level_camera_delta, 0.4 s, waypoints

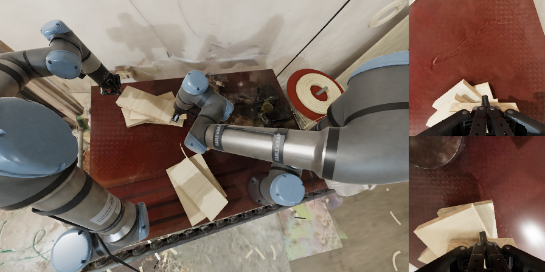R -68 673 341, -28 96 9, -34 -1 -94, 0. L -355 674 444, 27 96 -10, 34 0 94, 0. Camera 776, 10 94 33, 99 -11 0

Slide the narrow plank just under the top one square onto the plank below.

R506496507501493500499 L507500490499493500500
